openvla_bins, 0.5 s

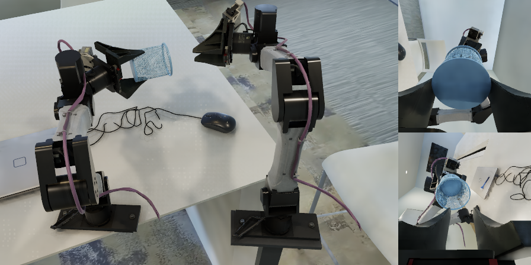R -2 -215 1109, -99 -8 14, 10 36 93, 40. L -154 -172 1068, 67 -52 52, -1 -71 -70, 80. Camera 938, 0 -70 -71

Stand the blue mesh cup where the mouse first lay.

115 113 108 80 110 146 116 128 128 128 128 128 128 117
